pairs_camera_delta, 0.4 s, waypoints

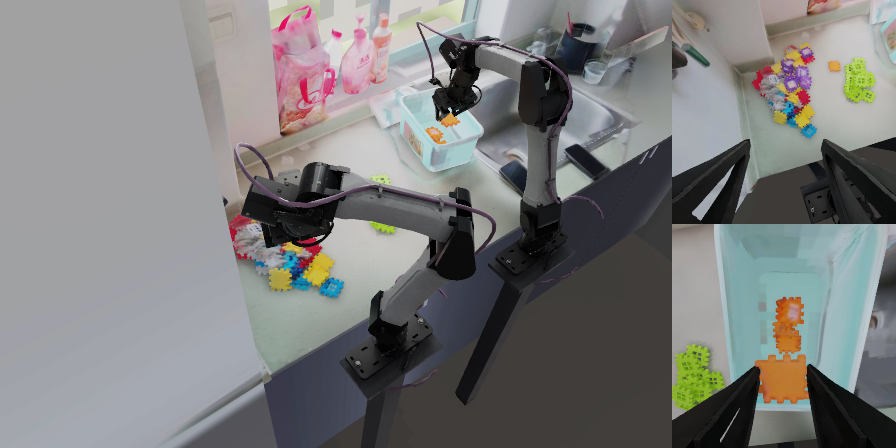R 312 -308 1505, -12 47 88, 91 -30 29, 47. L -87 2 1042, -20 7 98, 95 -23 21, 72. Camera 1093, 1 -65 -76

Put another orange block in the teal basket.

R: position x=+3 y=+31 z=+54 rotation rx=+0.4 ry=+0.9 rz=+0.2 grip=-45 | L: position x=+0 y=+0 z=+0 rotation rx=+0.0 ry=+0.1 rz=+0.0 grip=-1
